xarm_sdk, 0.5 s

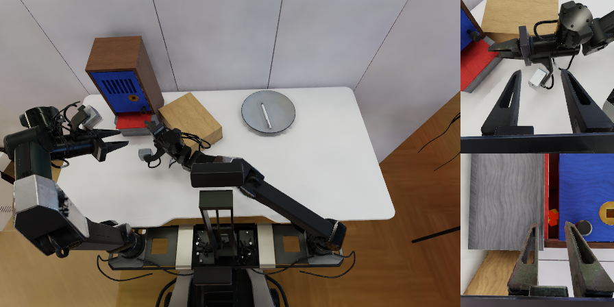R 384 275 103, 69 73 -3, 4 0 100, 29. L 238 291 251, 54 -62 -57, -75 -66 0, 45. Camera -158 -27 858, 49 0 -87, -1 -100 -1
right.set_servo_cartesian([384.4, 275.0, 103.3, 91.6, -1.5, 136.6])
right.set_gripper_position(255)
left.set_servo_cartesian([237.6, 291.5, 250.8, 179.5, -55.1, -48.1])
left.set_gripper_position(392)

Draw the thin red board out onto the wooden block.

right.set_servo_cartesian([391.5, 278.3, 101.5, 91.7, -1.6, 136.6])
right.set_gripper_position(0)
left.set_servo_cartesian([237.9, 291.4, 250.7, 179.6, -55.1, -48.3])
left.set_gripper_position(401)
